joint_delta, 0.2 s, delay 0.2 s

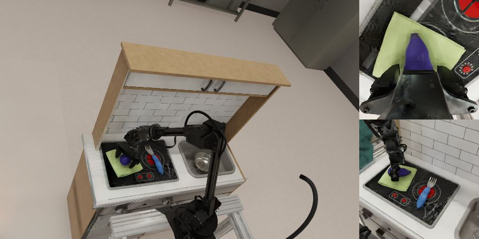R joints 25 27 24 0 39 74, 281 136 82, -1 -1 -100, -75 -67 2, 55. Camera -204 498 916, 53 -52 -67, -32 -85 41

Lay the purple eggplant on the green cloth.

R502440496500562502501
